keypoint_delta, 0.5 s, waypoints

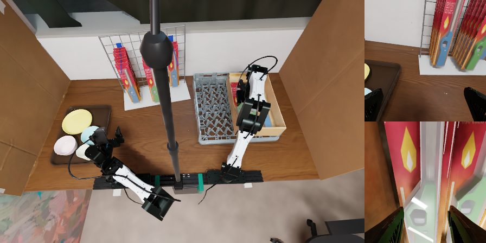R 340 822 578, -1 100 -2, 100 1 0, 49. L -372 776 393, -10 13 99, 99 -12 11, 91. Camera 976, -1 87 49, 100 1 0

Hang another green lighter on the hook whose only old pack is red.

R498518498497499501506499502 L500500500500500500500500500
